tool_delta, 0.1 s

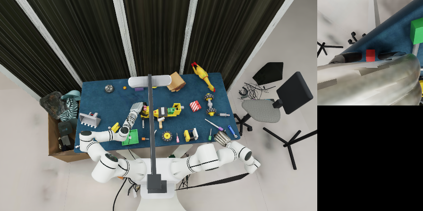R 460 1346 421, 26 90 35, -81 0 59, 31, tips -6 89 124, -20 116 148, -18 82 83, -33 77 73, -53 77 67. L -90 1255 590, 69 72 6, -9 -1 100, 45, tips -4 87 142, 13 127 162, 19 77 104, 39 77 99, 54 76 80. Camera 1356, 0 89 45, 100 0 0

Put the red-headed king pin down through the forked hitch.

R500500500500500500505t500500499i500500500 L500500500500500500455t500500500i500500500r500500500
